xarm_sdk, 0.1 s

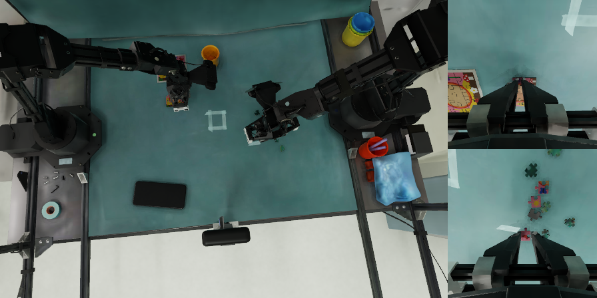R -62 -153 38, -1 5 -100, 20 -98 -5, 14. L 108 102 16, 0 0 -100, -100 -1 0, 3. Camera -271 -8 861, 21 -1 -98, -10 -100 -1
right.set_servo_cartesian([-62.3, -153.5, 38.4, -177.1, 0.1, 11.3])
right.set_gripper_position(177)
left.set_servo_cartesian([108.3, 102.4, 16.0, 180.0, 0.1, -89.2])
left.set_gripper_position(44)

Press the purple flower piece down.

right.set_servo_cartesian([-49.1, -129.3, 37.7, -177.8, -0.8, 29.7])
right.set_gripper_position(130)
left.set_servo_cartesian([109.4, 110.1, 30.1, 180.5, -3.0, -87.7])
left.set_gripper_position(394)
